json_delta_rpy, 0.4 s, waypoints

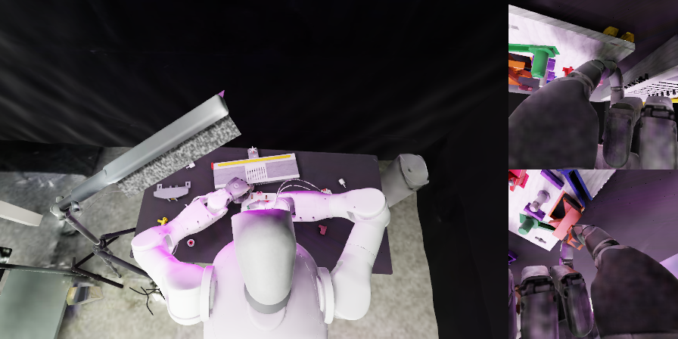R 318 22 64, 25 2 -97, -3 -100 -2, 10, tips -40 -86 194, -40 -103 194, -26 -79 97, -5 -80 91, 14 -85 82. L 444 63 24, 14 -36 -92, 89 -37 27, 0, tips -35 98 185, -37 105 187, -22 83 95, -3 85 90, 15 90 78. Camera 7 29 1301, 40 1 -91, 1 -100 -1

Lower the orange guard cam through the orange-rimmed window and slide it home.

{"right": {"position": {"x": 1.8, "y": -0.1, "z": -3.6}, "rotation": {"roll": 0.0, "pitch": -0.1, "yaw": 0.0}, "grip": 0.00, "index": {"index_x": 0.0, "index_y": 0.1, "index_z": 0.0}}, "left": {"position": {"x": -2.2, "y": 0.2, "z": -3.0}, "rotation": {"roll": 0.2, "pitch": 0.5, "yaw": -0.2}, "thumb": {"thumb_x": 0.0, "thumb_y": -0.1, "thumb_z": 0.0}, "index": {"index_x": 0.0, "index_y": -0.1, "index_z": -0.1}, "middle": {"middle_x": 0.0, "middle_y": 0.0, "middle_z": -0.1}}}
